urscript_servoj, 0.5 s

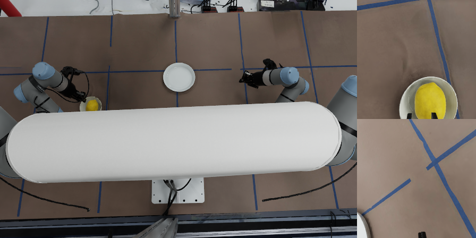R joints 46 -88 90 -14 116 106, 484 -365 71, 32 52 -79, -40 -68 -61, 1. L joints -53 -83 -108 -121 -134 -38, 394 488 112, -6 -19 -98, -27 -94 19, 30. Camera -150 -18 1437, 30 0 -95, -4 -100 -1
servoj([0.7964, -1.5277, 1.5624, -0.2528, 2.0170, 1.8461]) # right
rq_move(253) # right
servoj([-0.9301, -1.4491, -1.8852, -2.1147, -2.3389, -0.6692]) # left
rq_move(166) # left

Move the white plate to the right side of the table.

servoj([0.5933, -1.2217, 1.5602, -0.5422, 1.8192, 1.8925]) # right
rq_move(255) # right
rq_move(167) # left
